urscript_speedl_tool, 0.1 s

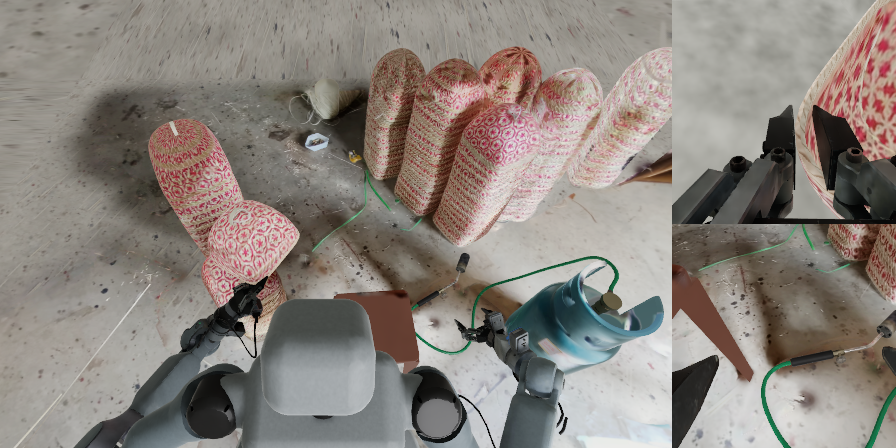R 425 1162 388, -31 59 75, 93 2 37, 101. L -198 927 414, 68 -60 43, -39 21 90, 13. Camera 1537, 0 85 53, 100 0 0

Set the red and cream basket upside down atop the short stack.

speedl(in_tool([0.000, 0.000, 0.000, 0.00, 0.00, 0.00]), a=5) # right
rq_move(0) # right
speedl(in_tool([0.133, 0.085, -0.129, -0.41, 0.31, 0.84]), a=5) # left
rq_move(255) # left
